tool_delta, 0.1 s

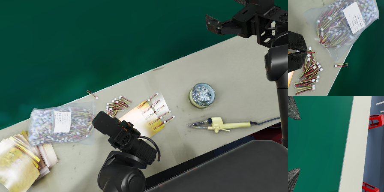R 211 777 409, -50 61 62, 79 1 62, 95. L -117 953 64, -42 85 33, 60 -1 80, 0. Camera 995, 0 99 17, 100 0 0

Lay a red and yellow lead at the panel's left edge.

L498499503500500500517
